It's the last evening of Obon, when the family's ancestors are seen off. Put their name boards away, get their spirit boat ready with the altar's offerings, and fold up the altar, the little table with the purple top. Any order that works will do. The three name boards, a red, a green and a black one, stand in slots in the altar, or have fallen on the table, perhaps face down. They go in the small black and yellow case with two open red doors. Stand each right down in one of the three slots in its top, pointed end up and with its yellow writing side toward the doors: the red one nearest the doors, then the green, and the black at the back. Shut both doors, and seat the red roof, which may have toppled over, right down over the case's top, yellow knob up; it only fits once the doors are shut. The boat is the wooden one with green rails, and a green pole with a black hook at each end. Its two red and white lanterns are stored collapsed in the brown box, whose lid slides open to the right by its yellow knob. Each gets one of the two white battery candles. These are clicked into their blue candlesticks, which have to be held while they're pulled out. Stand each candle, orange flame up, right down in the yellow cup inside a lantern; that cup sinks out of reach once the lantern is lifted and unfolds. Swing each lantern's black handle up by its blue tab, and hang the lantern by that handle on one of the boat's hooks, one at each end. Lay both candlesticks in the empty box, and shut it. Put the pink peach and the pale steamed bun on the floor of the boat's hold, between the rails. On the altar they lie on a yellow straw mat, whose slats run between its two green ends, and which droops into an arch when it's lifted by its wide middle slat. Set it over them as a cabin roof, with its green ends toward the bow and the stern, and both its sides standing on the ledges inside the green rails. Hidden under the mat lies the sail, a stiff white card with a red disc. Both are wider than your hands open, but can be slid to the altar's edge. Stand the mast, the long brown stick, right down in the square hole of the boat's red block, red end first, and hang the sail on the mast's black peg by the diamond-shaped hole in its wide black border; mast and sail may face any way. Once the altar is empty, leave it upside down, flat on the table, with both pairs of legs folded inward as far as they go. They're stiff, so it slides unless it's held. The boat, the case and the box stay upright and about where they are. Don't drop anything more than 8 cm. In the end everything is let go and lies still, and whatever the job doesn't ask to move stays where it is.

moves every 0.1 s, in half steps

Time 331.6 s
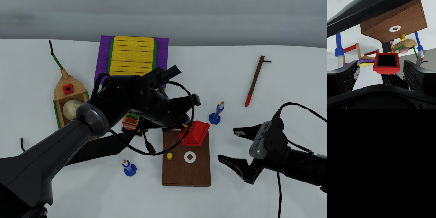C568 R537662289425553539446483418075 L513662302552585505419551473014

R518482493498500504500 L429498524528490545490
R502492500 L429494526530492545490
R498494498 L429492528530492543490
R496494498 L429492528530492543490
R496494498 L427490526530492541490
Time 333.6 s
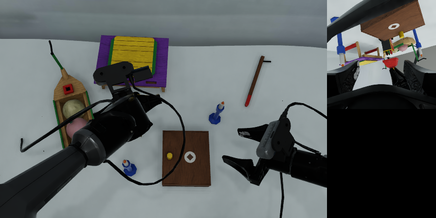C568 R539660288424552538446481418075 L478660315488587549404503472014

L504522504502504504490
L504518504502506504490
L506516502502506502490
L506516502
L506514502
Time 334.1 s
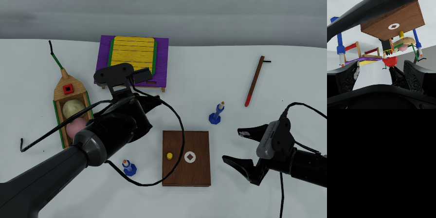C568 R539660288424552538446481418075 L478662315488586549404502473014

L506512502
L504508500
L502506500
hold
hold
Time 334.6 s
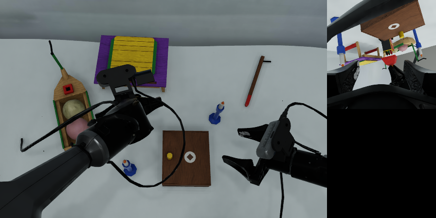C568 R539660288424552538446481418075 L479663315488586550403502474014

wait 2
L500510500
L498520498498498500490
L498524498
L498518498
L500514500
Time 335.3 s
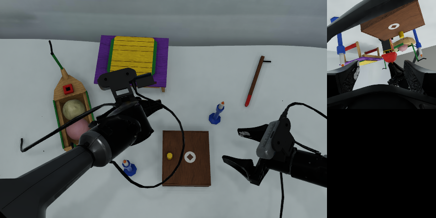C568 R539660288424552538446481418075 L478666315488586549404501474014

L500512502
L500516502
L498518502
L498516500
L498508500
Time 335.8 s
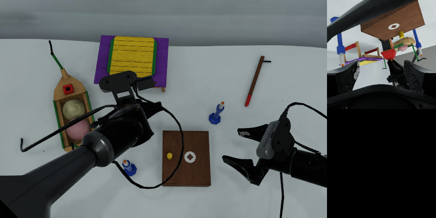C568 R539660288424552538446481418075 L479669315488586549404502474014

hold
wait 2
L498506502
L500512502
L500510502
L498512502
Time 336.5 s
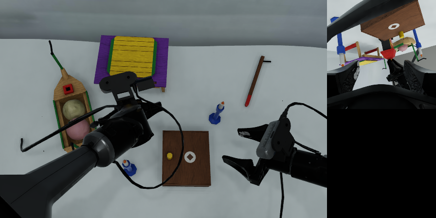C568 R539660288424552538446481418075 L479670315488586549404502473014

L500518502
L500518502
L500516502
L500516500
L500516500
L500518500
L500518498
L500516498
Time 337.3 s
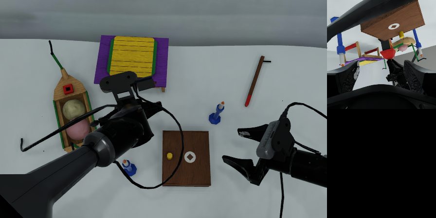C568 R539660288424552538446481418075 L479670315488586550404502473014

L500516498
L500500500500500500490
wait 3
L502502504
L504502510498500496490
L502508508
L502512504498500498490
L500508502
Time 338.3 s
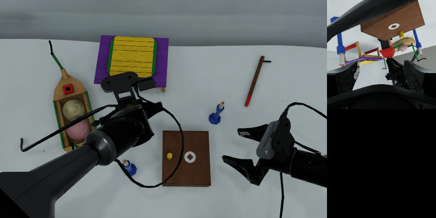C568 R539660288424552538446481418075 L479672316488586550403502474014

L500508500
L500508500
L500508500
L500508498
L498508498
L500508498
L500508498
L498508498
L498508498
L500500498498500500514
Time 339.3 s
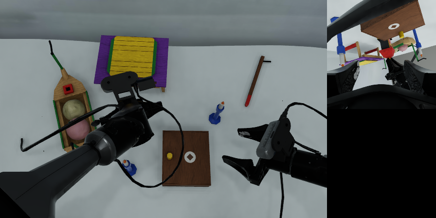C568 R539660288424552538446481418075 L479672316489586550403502474014

L498492498498500500513
L498492498498500500510
L498488500
L498488500
L498486500
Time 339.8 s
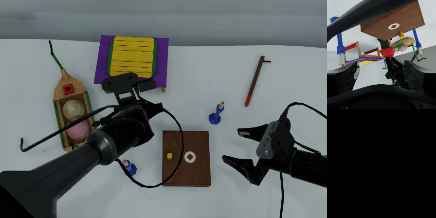C568 R539660288424552538446481418075 L479673316489586549403502475024

L498486500
L498486500
L498488502
L500488502
L500488502
L500490502
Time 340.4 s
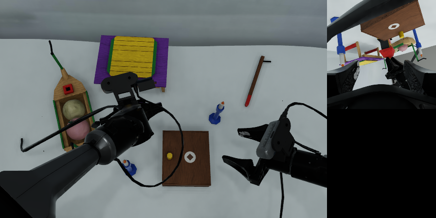C568 R539660288424552538446481418075 L479672315489587549403502474025

L500490504
L500494504
hold
hold
hold
R492504506494510502500 L501488486
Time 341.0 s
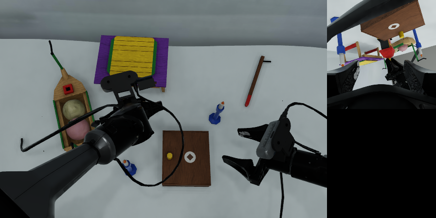C568 R539660288424552538446481418075 L479672316489586549404502474025

R485510513488520503500 L503478474498502502500
R483518519480532503500 L504466466
R483524521472540501500 L506464460
R487526521470544502500 L505476472
R489526521470546504500 L505488484498500500500
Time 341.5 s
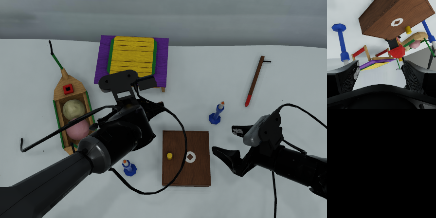C568 R535663293432556547431471434075 L480663312489586550403503474025

R491526518470548504500 L504500492
R491524516470548504500 L504504494
R493524512470548504493 L504504494
R495522512472548503493 L504504496
R495518512472548503491 L504504496
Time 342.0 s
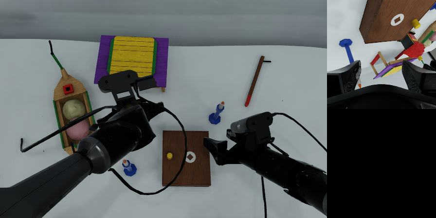C568 R532667296446565554416460465068 L480663312489586549404503474025

R495516514474548503495 L504504494
R495514512472546505493 L504502496
R496514508472546505495 L502504496
R496516504470546506494 L500502498
R494520500470546504500
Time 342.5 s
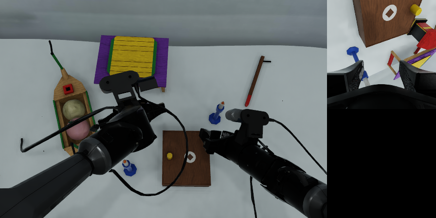C568 R530668298460571557411454495060 L481663311489586549403503474025

R494520496468544506493
R494520492466544506495
R491518488464540506493
R489516487462540506495
R489516485460538508494
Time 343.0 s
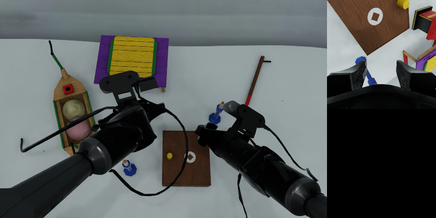C568 R527669299472581552417452530050 L481663311489586549403503474025

R489516481460538510500
R487516479459534512494
R485514477459532512495
R485512477459530512494
R485510477457530514500
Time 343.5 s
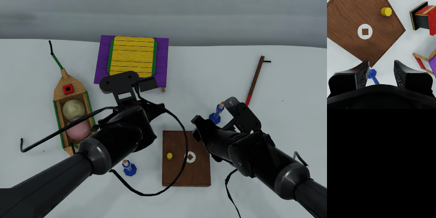C568 R523670297475590535434457562041 L480663311489586549403503474025

R485508475457530514495
R483508475455530516500
R485508475455530518500
R483506475455530518500
R481506475455530518500
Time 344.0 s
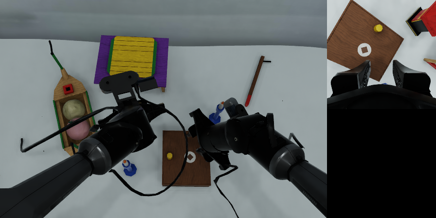C568 R519670295469593518451468581038 L480663311489586549403503474025

R479504473455528518500
R479506473455528520500
R477506473455528520500
R469510474455528520500
R465514476457528518500
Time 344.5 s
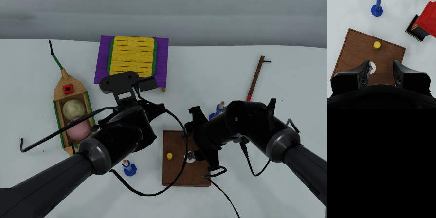C568 R513671292457590500473487596038 L480663311489586549403503474025

R475512479469520514500
R481516483478514507500
R485518487484508505500
R485520487488504503500
R487520487490504503500
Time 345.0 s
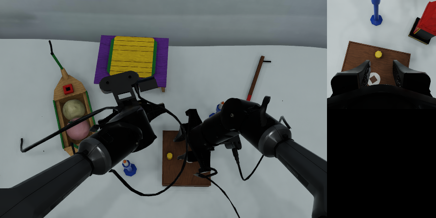C568 R510674291452588495481496598038 L480663311489586549403503474025

R487518489492504502500
R485518489492502500500
R485518489492502500500
R487516489492502500500
R490510493494502500500
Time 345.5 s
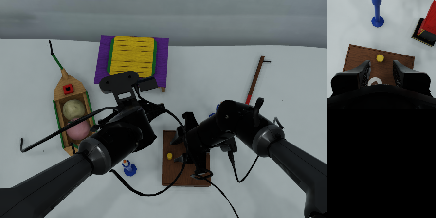C568 R508677290452587492482499598038 L480663311489586549403503474025

R494506494
R496504494
R496504494
R496504494
R496504494
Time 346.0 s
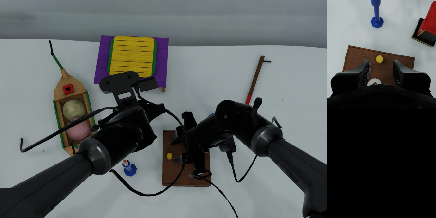C568 R508677290452587492483499598038 L480663311489586549403503474025

R498504492
R500502494
R500502496
R500502496
R500502496
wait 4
R498514492
R494526490
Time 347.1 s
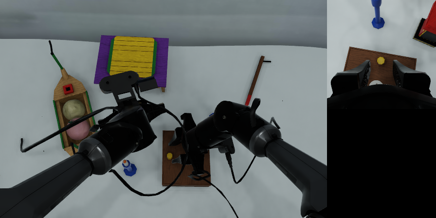C568 R507678289451587491483501599038 L480663311489586549403503474025

R491530488
R490530495
R492524500
R492520504
R492518504
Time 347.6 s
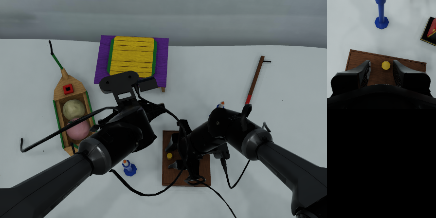C568 R505683287451587490483502599038 L480663311489586549403503474025

R494518504
R494510508
R497504510
R499502512504502500463
R497500514504502500463
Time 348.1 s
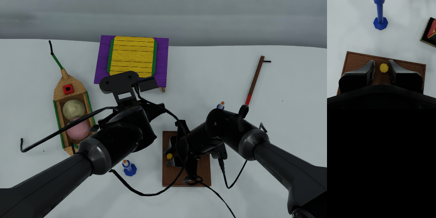C568 R504684288451587491484501599019 L480663311489586549403503474025

R499500512504502500477
R500502506502500500487
R500502506502500500487
R500502506502500500487
R500502506
R500502506
R500502506
R500500504
R530496500
R560492497498500500490
R560492493
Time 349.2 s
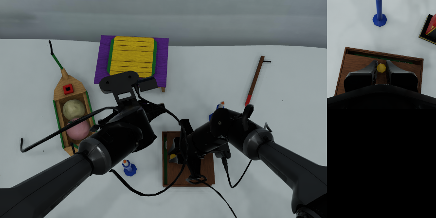C568 R507684288451587491483501599015 L480663311489586549403503474025

R572494492
R580494492
R564492491
R566494489498498500490
R564494489
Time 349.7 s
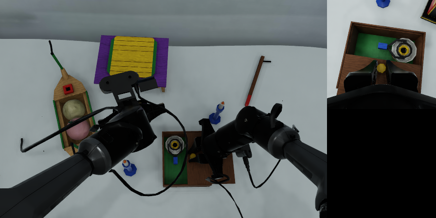C568 R519684288451587491483501599015 L480663311489586549403503474025

R563496487
R557494487498498498490
R549494485
R543494486
R537494486
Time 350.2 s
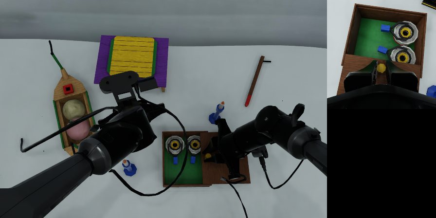C568 R529684288451587492483500599015 L480663311489586549403503474025

R533494486
R529494485
R525494485
R515496489
R506498494498500500490
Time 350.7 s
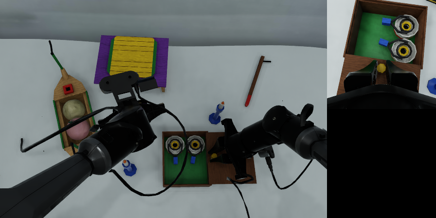C568 R532684288451587492484500599015 L480663311489586549403503474025

R502500496
R502498496
R504498494
R504500494
R504500494
R504498494
R504498494
R504500494
R502500496
R502498496
R502498496
R502500496
R502500496
R502500496
R500498496
R500500496
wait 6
R498500498500500500519
R498498498500500500519
R498498500500500500515
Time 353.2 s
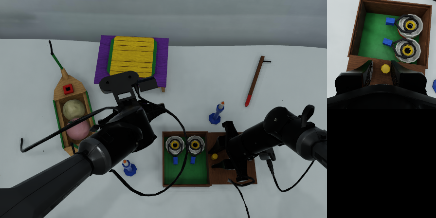C568 R533684286451586489484503599031 L480663311489586549403503474025

R499498512
R501498514506500500500
R501498514506500500500
R501498514506500500500
R499498512
R501500510
R500500506
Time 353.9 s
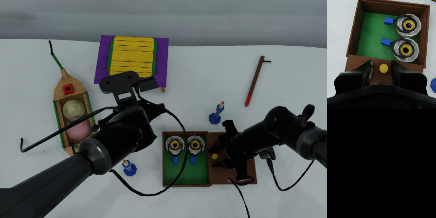C568 R533684287451587490484502599032 L480663311489586549403503474025

R500500504
hold
hold
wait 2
R514474501 L522498503498510502500
R528448503 L546494508496520502500
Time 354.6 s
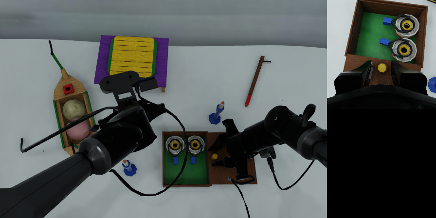C568 R533682288451587492484500599032 L481663312490587549403502476025

R526448501 L546494508498520502500
R544468504490504504500 L564496507496526502500
R561492509484508507500 L576498506494532502500
R554500507484508507500 L566498505496528502500
R543508528489512513500 L568498503496530502500
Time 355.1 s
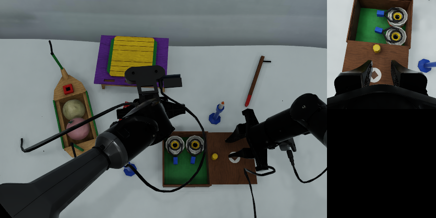C568 R543677292448585492489502599032 L493661313498588548400501494025

R530510549491514520500 L568500501496530502500
R521510553493516522500 L566500503496530502500
R515506563497518526500 L572500500496532500500
R509502568499518528500 L578500500498536500500
R505500560499516526500 L568500499498532500500
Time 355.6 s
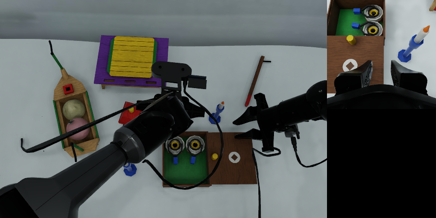C568 R549678306437578499500501600032 L506661314508589546401501515025

R497504562499516528500 L572500496498534500505
R489508569502516530500 L576500496500536500505
R489508555501514526500 L564500497500530500500
R470518536499508522500 L572502494502534500500
R451528520497504518500 L580502494502536500500
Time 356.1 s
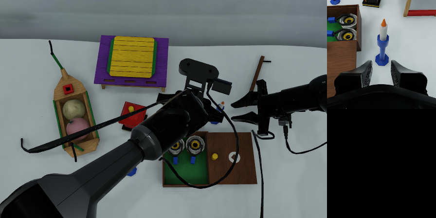C568 R548681318427568508509499600032 L519661314518589543407501537029

R454524508497502512500 L564502497502530500500
R468514500496500508500 L562504495504528498500
R484504499 L556506499504524496500
R492502500 L558506501506524496500
R494502500 L552504501506520496500
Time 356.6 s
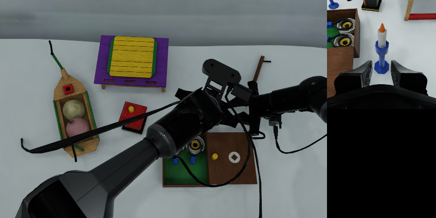C568 R543683318425566507509500600032 L528662314525588540414500552029

R494502500 L544506504506516496500
R496502498 L536510506504510494500
L530512508504508494500
L526512509504506494500
L527510511504504496500
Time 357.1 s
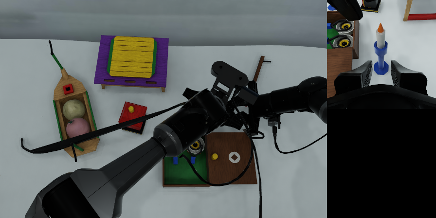C568 R543684318424565507510500600032 L533665315528587540418500558029

L527508513504504496500
L525508511504504494500
L518506505504504496500
L514502503
L514500503
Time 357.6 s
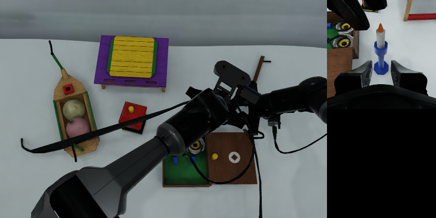C568 R543684318424565507510500600032 L535666316530587540419500559029

L512500503
L512500503
L512500503
L512500501
L508498502
L506498500
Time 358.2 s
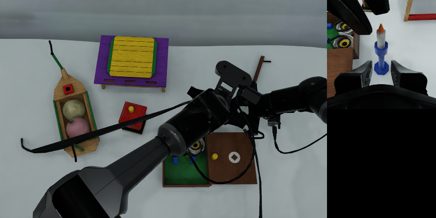C568 R543684318424565507510500600032 L536666316531586541419501559029

L504498500
hold
hold
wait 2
R490510501 L498512508
R482516503 L499522516498498500500
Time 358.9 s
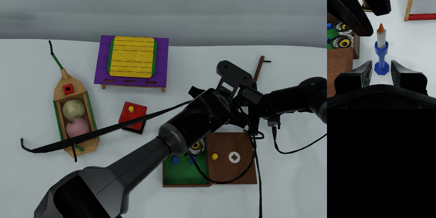C568 R542684318424565507510501600032 L537667317531586541420501560029

R480518503 L497524520
R478518505 L497524520
R482516509 L497518518
R485514511 L499516516
R487514511 L497516512
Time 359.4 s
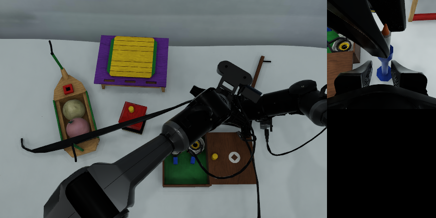C568 R538687317423564505509503600032 L538671319532586541420502559029

R489512513506502498500 L497514510
R495508512506502498500 L494508506
R499504512506502498500 L496504504
R501502510504502498469 L496500500498498502471
R501502510504502498469 L498500498498498502471
